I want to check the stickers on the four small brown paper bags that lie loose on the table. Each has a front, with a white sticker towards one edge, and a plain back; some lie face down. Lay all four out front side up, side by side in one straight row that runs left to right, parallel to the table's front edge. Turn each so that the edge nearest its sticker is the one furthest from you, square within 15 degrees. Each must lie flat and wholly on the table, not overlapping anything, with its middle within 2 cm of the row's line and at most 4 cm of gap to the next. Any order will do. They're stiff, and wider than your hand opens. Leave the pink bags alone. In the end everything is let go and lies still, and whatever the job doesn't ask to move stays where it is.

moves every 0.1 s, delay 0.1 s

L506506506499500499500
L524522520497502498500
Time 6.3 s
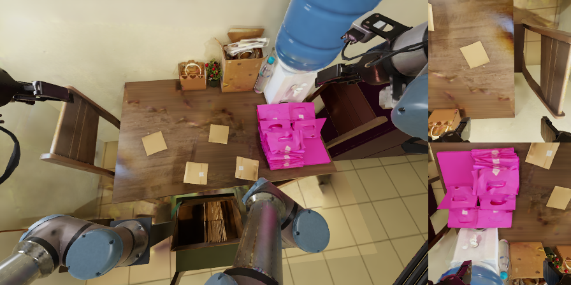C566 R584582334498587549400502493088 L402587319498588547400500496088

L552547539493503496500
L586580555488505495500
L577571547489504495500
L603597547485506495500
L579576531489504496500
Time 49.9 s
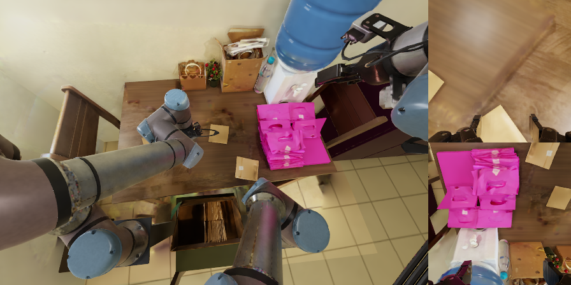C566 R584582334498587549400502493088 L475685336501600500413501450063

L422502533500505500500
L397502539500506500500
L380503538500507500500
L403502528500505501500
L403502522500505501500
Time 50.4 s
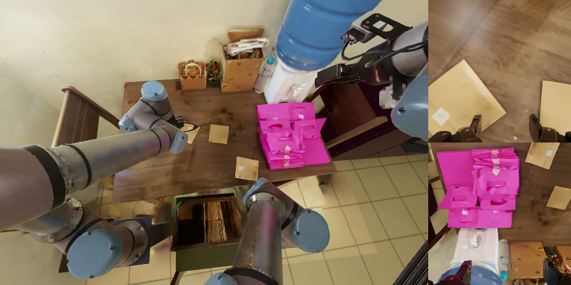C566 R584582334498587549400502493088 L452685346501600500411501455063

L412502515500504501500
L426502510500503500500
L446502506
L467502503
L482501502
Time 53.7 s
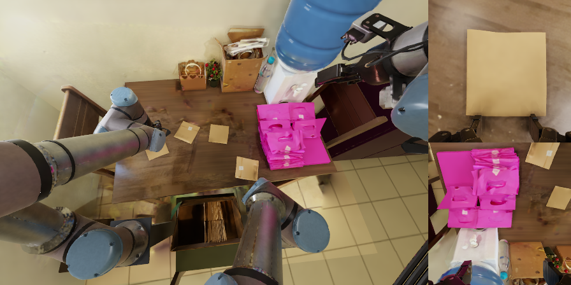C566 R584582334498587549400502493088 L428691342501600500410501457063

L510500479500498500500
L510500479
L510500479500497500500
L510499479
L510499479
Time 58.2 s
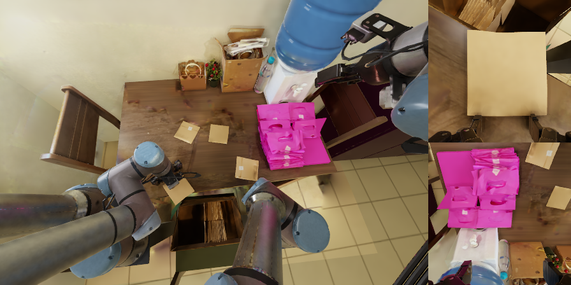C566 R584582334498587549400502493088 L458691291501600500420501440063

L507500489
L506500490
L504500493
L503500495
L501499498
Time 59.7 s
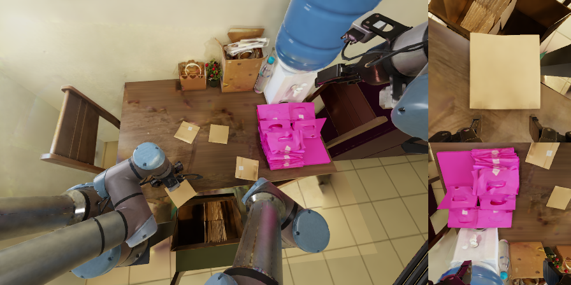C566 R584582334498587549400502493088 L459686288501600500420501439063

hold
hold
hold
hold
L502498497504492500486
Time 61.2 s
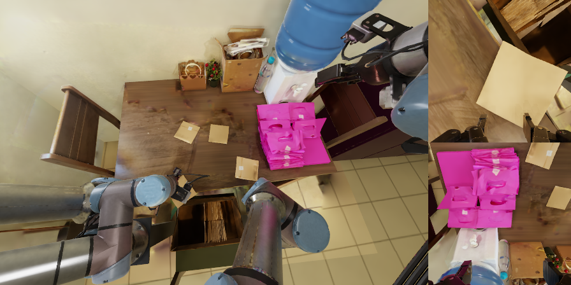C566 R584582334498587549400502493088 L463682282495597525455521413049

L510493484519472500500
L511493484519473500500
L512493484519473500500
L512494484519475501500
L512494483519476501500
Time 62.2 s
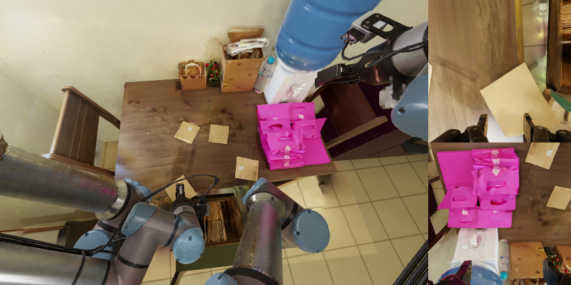C566 R584582334498587549400502493088 L470678272473581552502554416049

L513502483518482501500
L510502486515486501500
L509504488514488501500
L508505489513489501500
L507505490513490501500
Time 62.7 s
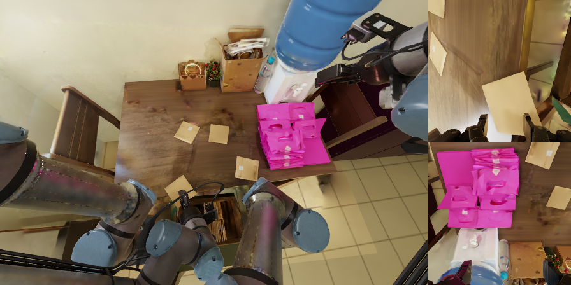C566 R584582334498587549400502493088 L473679267463572559515568428049

L507506490513490500500
L506507491512490500500
L506508492512491500500
L505508493511492500500
L504508495510493500500
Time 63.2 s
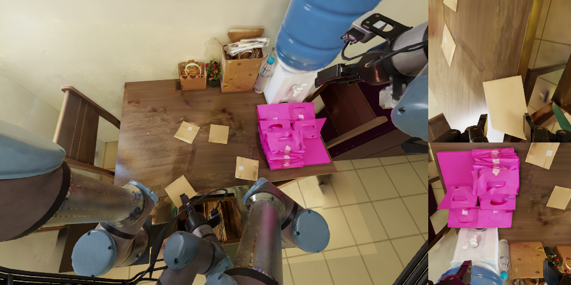C566 R584582334498587549400502493088 L475680265456564564522576439049

L503507496509494500500
L502507497508494500500
L502507497507495499500
L501506497506495499500
L501506497506496499500
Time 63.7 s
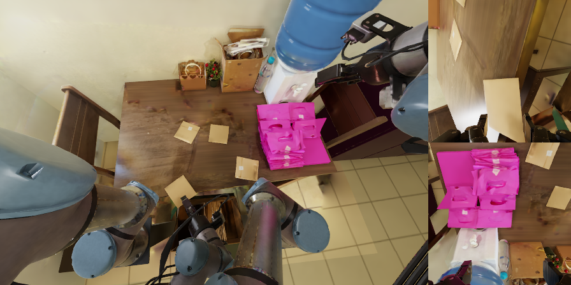C566 R584582334498587549400502493088 L476682263452558566526581448049

L501505498505497500500
L501505498504497500500
L501504498504497500500
L501504498504497500500
L500504499504497500500
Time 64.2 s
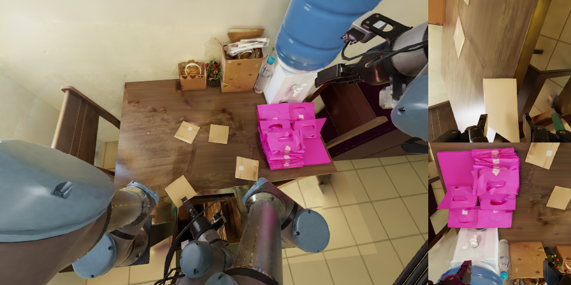C566 R584582334498587549400502493088 L477684263450555567528583453049

L500504499504498500500
L500504499503498500500
L500504499503498500500
L500504499503498499500
L500505499504498499500
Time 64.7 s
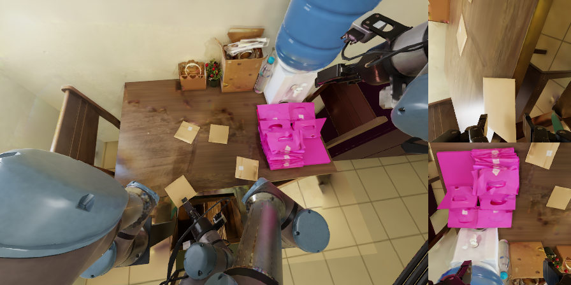C566 R584582334498587549400502493088 L477685263449553568529585456049

L501505499504498499500
L501505498504498499500
L501504499503498500500
L500502499
hold
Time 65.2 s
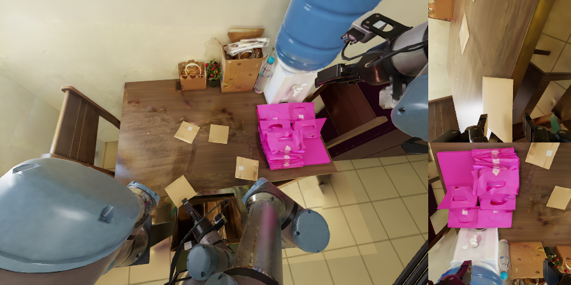C566 R584582334498587549400502493088 L477686262448551569531586460049

hold
hold
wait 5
L497503504
L495506507
L492509511
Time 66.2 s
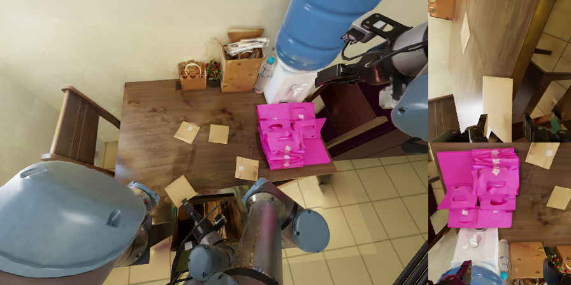C566 R584582334498587549400502493088 L477686262447550569531587461049

L489510514
L488511515
L488511516
L487511516
L487511516
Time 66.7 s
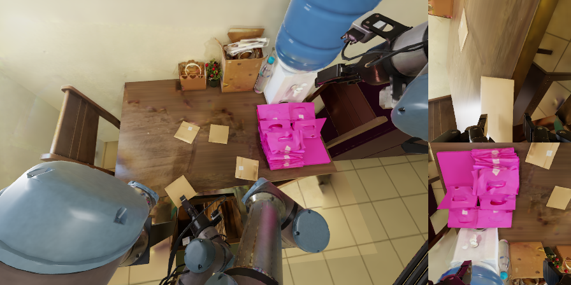C566 R584582334498587549400502493088 L474689266447550569531587461049

L490508513500500500460
L493505509500500500460
L496502505500500500460
L498499503
L499498502500501500466
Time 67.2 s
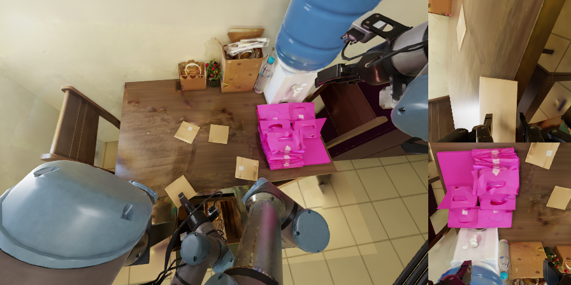C566 R584582334498587549400502493088 L471691269447550569531587461028

L500497501500500500480
L500495501500500500481
L500494500500500500481
L500489500
L500486500
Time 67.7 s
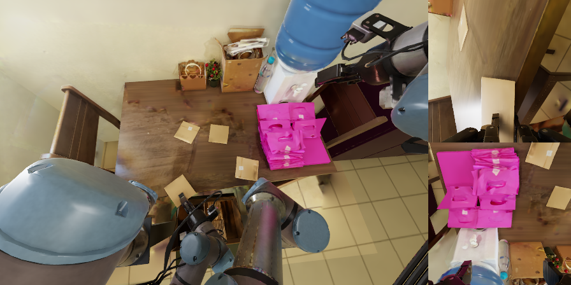C566 R584582334498587549400502493088 L471690270447550569531587461018

L500482501499500500484
L499481502499500500485
L498480503499500500486
L497480504500501500488
L497480505500501499490
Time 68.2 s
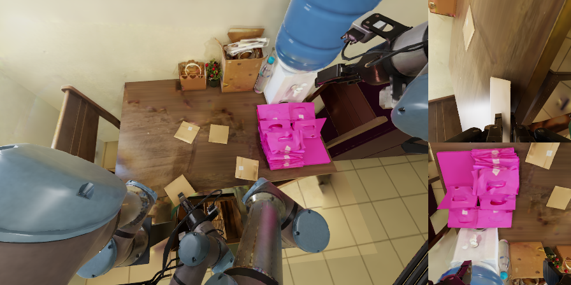C566 R584582334498587549400502493088 L471685270447550568531587461010

L496480506500501499492
L495480507500500499493
L495480508
L494481508
L494481509
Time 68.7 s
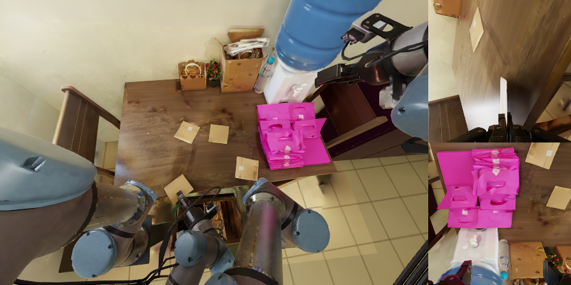C566 R584582334498587549400502493088 L469679272447550569531587461003

L494481509
L494481509
L494481509
L494481510
L495481510
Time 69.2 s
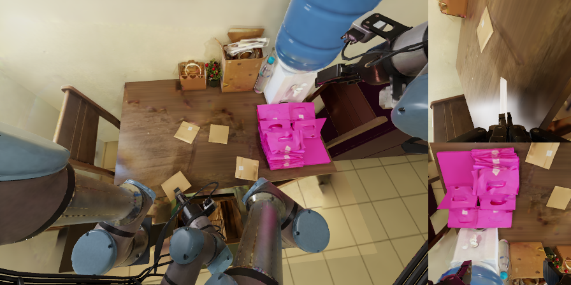C566 R584582334498587549400502493088 L467674274447550568531587461002

L495481510
L495482510
L495482510
L494482510
L494482510
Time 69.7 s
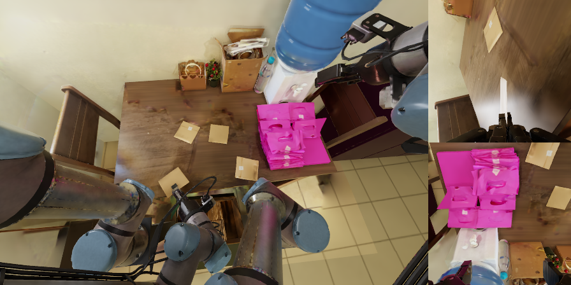C566 R584582334498587549400502493088 L466668277447550568531587461002

L496486508488512516499
L497490506476523531499
L499494503464534545499
L500497502457540554499
L500498501453544559499
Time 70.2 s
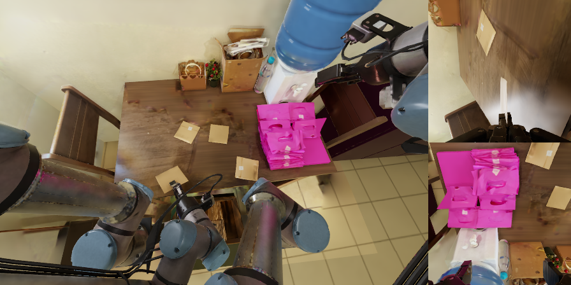C566 R584582334498587549400502493088 L464665279447550569506583445002

L501499500451546562499
L501499500450547564499
L501500500448548566499
L500500500447549567499
L500500500446551569499
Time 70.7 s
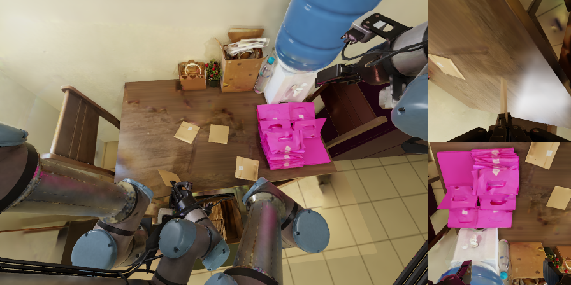C566 R584582334498587549400502493088 L464664280447550569439534428002

L500500500444552570499
L500500500443553572499
L500500500442554574499
L500500500441555575499
L500500500439557577499
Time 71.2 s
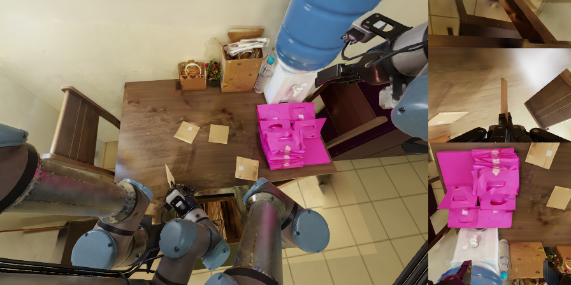C566 R584582334498587549400502493088 L464664280447550569416461464002

L500500500438558579499
L500500500449548565499
L501500500460537551499
L501500500471527537499
L501500500481518524499
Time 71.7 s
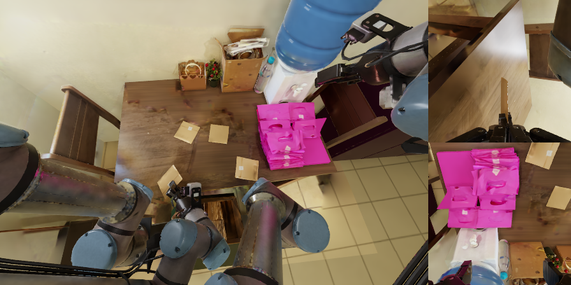C566 R584582334498587549400502493088 L464664280447550569451416524002

L500500500490510513499
L500499500495505506499
L500499500498502503499
hold
hold
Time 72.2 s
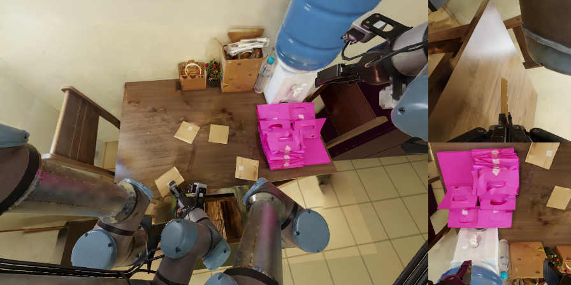C566 R584582334498587549400502493088 L464664280447550569469413539002

hold
hold
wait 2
L498501501500496498499
L496501502499491497499
L493502503499484495499
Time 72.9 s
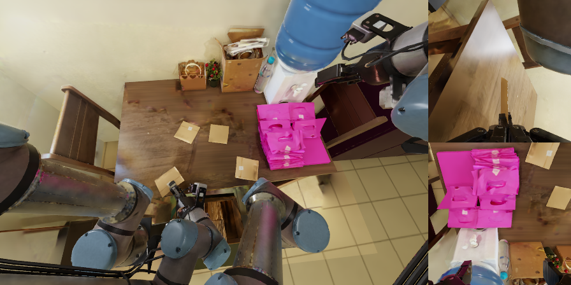C566 R584582334498587549400502493088 L464664280447550568469413539002

L491503504498477494499
L489503506498470492499
L487504508498464490499
L487504511498458489499
L487505515499453487499
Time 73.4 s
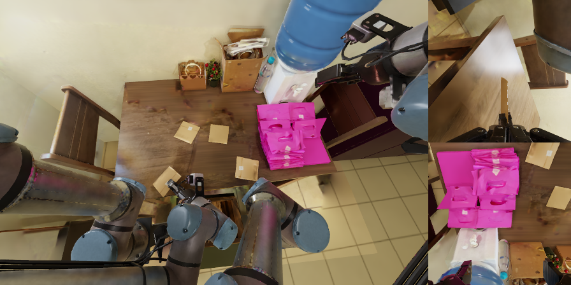C566 R584582334498587549400502493088 L462665281435555553454417530002

L487505519500449486499
L487505525501445485499
L487505531502442485499
L486505538503439485499
L483505545503437485499
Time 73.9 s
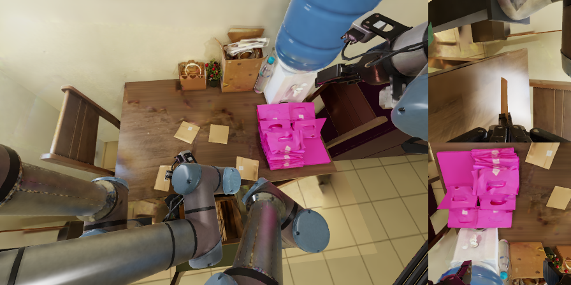C566 R584582334498587549400502493088 L458666287426565514434425500002

L480505553504435485499
L474505560505435486499
L468504566506435486499
L460504570507436487499
L452503572507438488499
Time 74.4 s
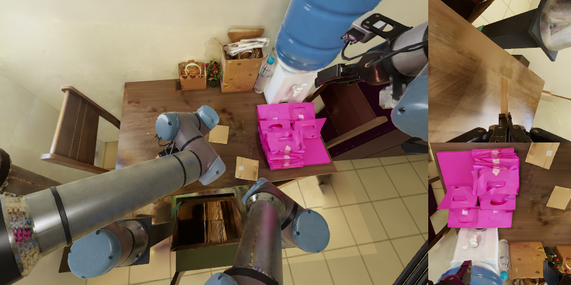C566 R584582334498587549400502493088 L451668303442576471440436452002

L445502572507440489499
L438501570507443490499
L433501566507446491499
L430500560507450492499
L430500553507455493499
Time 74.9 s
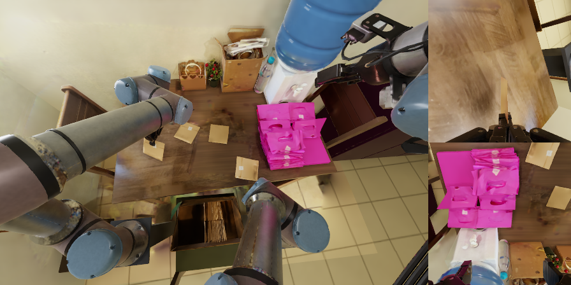C566 R584582334498587549400502493088 L436668324476584451474446420002

L434499546506461494499
L440499537505467495499
L450499529504474496499
L463499520503481497499
L476500513502488498499
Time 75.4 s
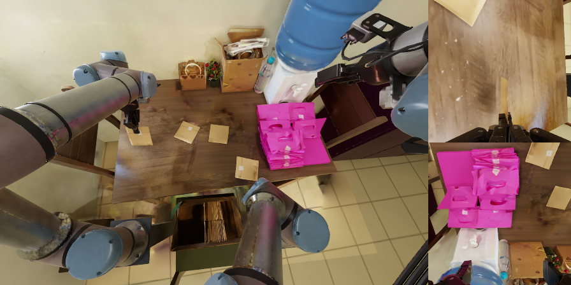C566 R584582334498587549400502493088 L417668338501588452504452412002

L486500507501493499499
L493500504501496499499
L497500502
hold
hold
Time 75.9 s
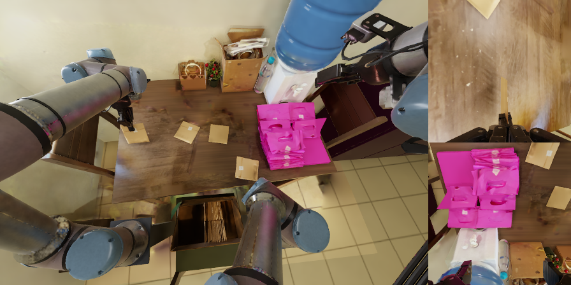C566 R584582334498587549400502493088 L412668340506588453511453412002

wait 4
L500503499
L500506499
L500509499
L500512499
L500514499
L500516499
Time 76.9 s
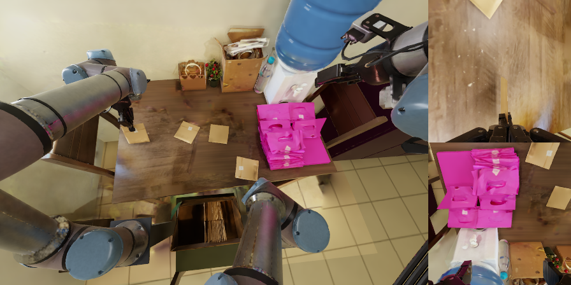C566 R584582334498587549400502493088 L412669340506588454511453412002

L500514503
L499513506
L499511510
L498509513
L498509515
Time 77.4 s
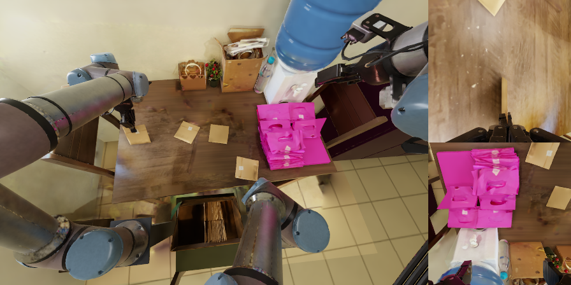C566 R584582334498587549400502493088 L412673341507588454511453412002

L498509515
L497509516
L497510517
L497510517
L497511517500501500495
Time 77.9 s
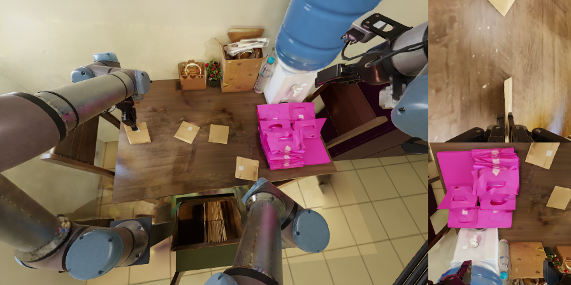C566 R584582334498587549400502493088 L412676346507588453511453412007

L497512516500501500493
L497512516500501500493
L497513515500500500491
L498514514501500500489
L498515513501500501488
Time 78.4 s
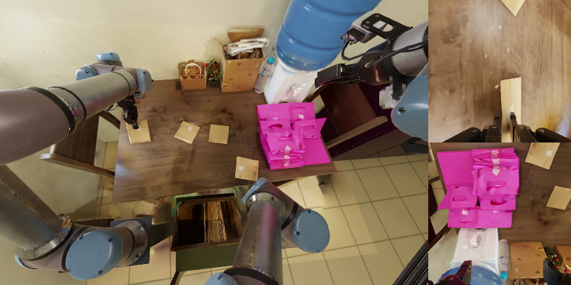C566 R584582334498587549400502493088 L411679350507588453511453413014

L498515513501500501486
L498516512500500501485
L498517511500500500484
L498513508500500500483
L498510506500500500481
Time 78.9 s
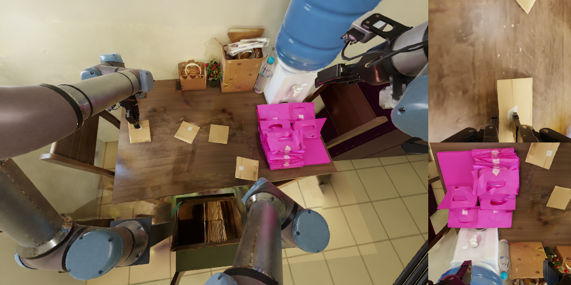C566 R584582334498587549400502493088 L411683354506588453511453412021

L499505501500501500515
L500501497500501500515
L500500496500501500514
L500500496500500500514
L500499501500500500511
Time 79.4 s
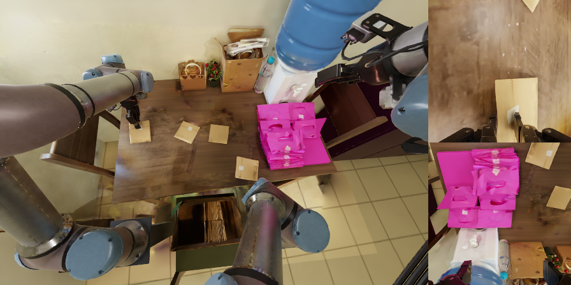C566 R584582334498587549400502493088 L411685354506588454511453412031

L499499508
L498499514
L498499518
L497497519
L497495519
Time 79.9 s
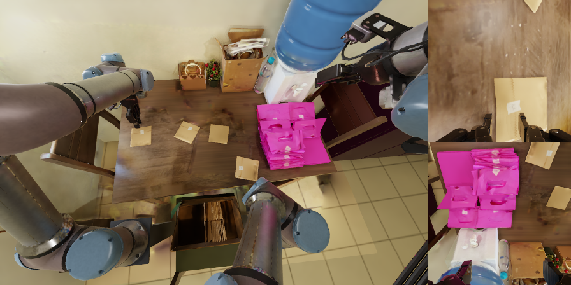C566 R584582334498587549400502493088 L410684356507588454511453412037

L497490516
L498486513
L498483509
L499481506
L499480504500500500526
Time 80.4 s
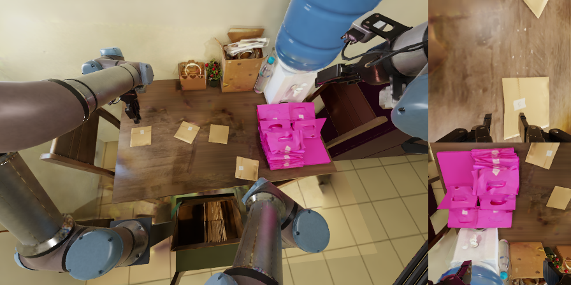C566 R584582334498587549400502493088 L410681361507588454511453412037

L499478503500500500526
L499477502500500500526
L499477502500500500526
L499482501500501500513
L499487501
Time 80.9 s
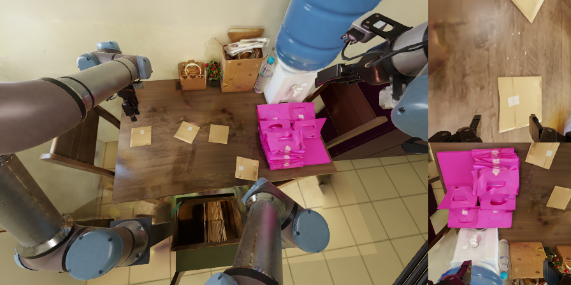C566 R584582334498587549400502493088 L410676362507588453511453412063

L500492501
L500495500
L500497500
L500498500
hold
